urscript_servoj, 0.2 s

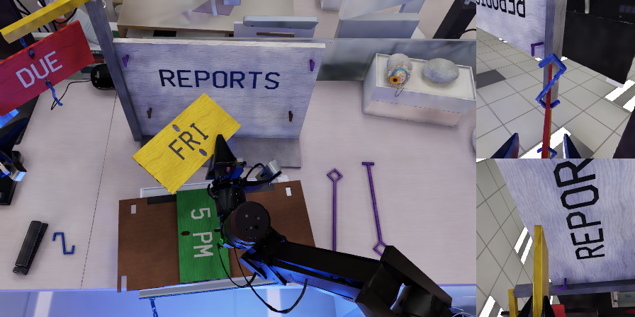R joints 46 102 52 64 41 94, 406 -29 263, 98 9 17, 15 24 -96, 5. L joints 24 106 67 64 73 153, 466 329 298, 64 -76 11, 77 63 -8, 31. Camera 6 -6 899, 49 -7 -87, -10 -99 3
servoj([0.8044, 1.7816, 0.9124, 1.1199, 0.7197, 1.6453]) # right
rq_move(241) # right
servoj([0.4256, 1.8517, 1.1758, 1.1245, 1.2776, 2.6636]) # left
rq_move(165) # left

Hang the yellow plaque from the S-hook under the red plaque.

servoj([0.8478, 1.8908, 1.0248, 1.1541, 0.8649, 1.6636]) # right
rq_move(255) # right
servoj([0.4122, 1.7766, 1.0832, 1.0900, 1.2782, 2.3674]) # left
rq_move(169) # left
